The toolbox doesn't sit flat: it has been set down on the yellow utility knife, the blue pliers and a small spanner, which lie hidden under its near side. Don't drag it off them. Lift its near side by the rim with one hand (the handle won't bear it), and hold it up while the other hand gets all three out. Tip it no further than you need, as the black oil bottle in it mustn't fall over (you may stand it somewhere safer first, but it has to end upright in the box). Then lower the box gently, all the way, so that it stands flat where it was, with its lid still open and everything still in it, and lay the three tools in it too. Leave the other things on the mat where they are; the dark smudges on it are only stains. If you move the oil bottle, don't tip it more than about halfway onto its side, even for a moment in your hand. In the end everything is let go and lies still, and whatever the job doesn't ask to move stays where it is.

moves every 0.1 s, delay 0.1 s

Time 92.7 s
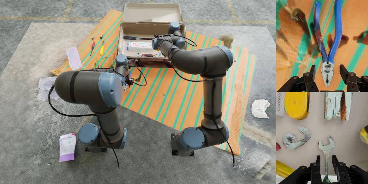C562 R556758473500600499599500514031 L467757399500600500600500495060

R499499501501500500514 L500501499499500500460
R499499501500500500514 L500501500500500500460
R500499500500500500514 L500501500500500500460
R499498500500500500511 L500501500500500500460
L500500500499500501468
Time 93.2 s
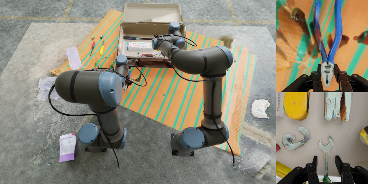C562 R556758473500600499599500514045 L467758399500600500600500495033

L500500499499500501468
L500500500500500500468
hold
hold
hold
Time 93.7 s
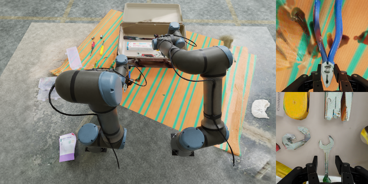C562 R556757473500600500599500514045 L467758399500600500600500495033

hold
R500488500 L500488496
R500477500 L500476491
R500467500 L500467489500502500490
R500467501 L500467490
R500467501 L500467494501507500490
